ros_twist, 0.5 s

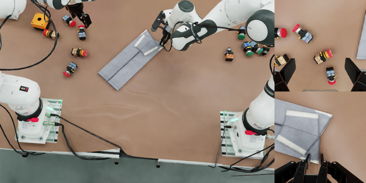R 447 -99 24, 7 20 -98, 90 -43 -2, 31. L 429 330 201, 0 0 -100, -62 -79 0, 89. Camera -303 15 1217, 35 1 -94, 6 -100 1

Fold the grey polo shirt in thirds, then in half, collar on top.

right_twist: {linear: {x: 0.000, y: -0.001, z: -0.001}, angular: {x: 0.00, y: 0.00, z: 0.00}}
right_gripper: {position: 0.000}
left_twist: {linear: {x: 0.000, y: 0.000, z: 0.000}, angular: {x: 0.00, y: 0.00, z: 0.00}}
left_gripper: {position: 0.089}
